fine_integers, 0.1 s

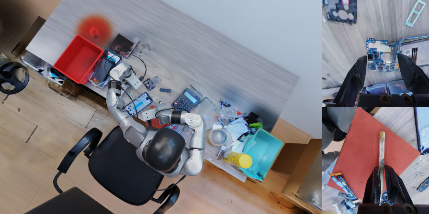R 148 113 55, -8 6 -99, 69 73 -1, 8. L 237 356 41, -2 -5 -100, -97 25 1, 49. Camera 40 35 1218, 13 8 -99, 52 -86 0
14772,11309,5480,-11289,-28291,-472,794,23731,35648,4069,18894,-24495,433,4878

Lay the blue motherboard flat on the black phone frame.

14755,11316,5478,-11281,-28292,-471,64,23753,35622,4090,18889,-24500,419,3660
